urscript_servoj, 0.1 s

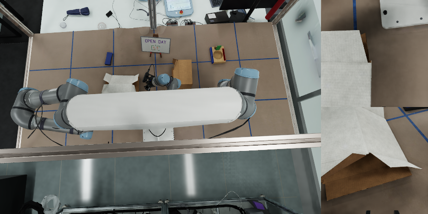R joints 19 -50 89 -54 97 13, 364 82 104, 18 50 -85, 93 -37 -2, 36. L joints 11 -70 -136 -117 -70 0, 123 307 129, 18 -16 -97, -98 8 -20, 0. Camera -189 -24 1645, 22 0 -98, -6 -100 -1
servoj([0.3321, -0.8741, 1.5545, -0.9362, 1.6988, 0.2316]) # right
rq_move(150) # right
servoj([0.1884, -1.2249, -2.3819, -2.0397, -1.2142, -0.0055]) # left
rq_move(255) # left

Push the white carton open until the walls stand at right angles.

servoj([0.3184, -0.7823, 1.3375, -0.7100, 1.6724, 0.1981]) # right
rq_move(151) # right
